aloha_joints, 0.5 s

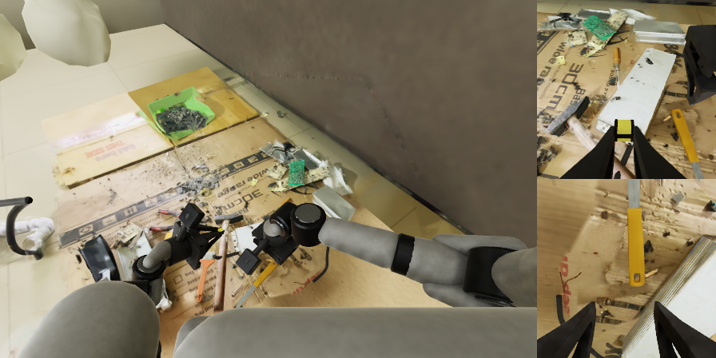R joints -21 20 -64 -98 -63 16 -81, 401 44 99, 0 0 -100, 69 73 0, 46. L joints 41 19 21 -131 -3 11 -60, 426 190 166, 64 -64 -42, -72 -70 -2, 14. Torso joints 16. Base. Camera 63 59 735, 70 0 -72, 0 -100 0
[0.716, 0.338, 0.366, -2.289, -0.050, 0.199, -1.049, 0.16, -0.365, 0.349, -1.112, -1.708, -1.104, 0.282, -1.417, 0.51, 0.016, 0.000, 0.000, 0.000]

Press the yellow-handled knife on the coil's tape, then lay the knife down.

[0.720, 0.332, 0.366, -2.287, -0.048, 0.196, -1.049, 0.11, -0.380, 0.269, -1.152, -1.560, -1.101, 0.245, -1.350, 0.51, 0.016, 0.000, 0.000, 0.000]
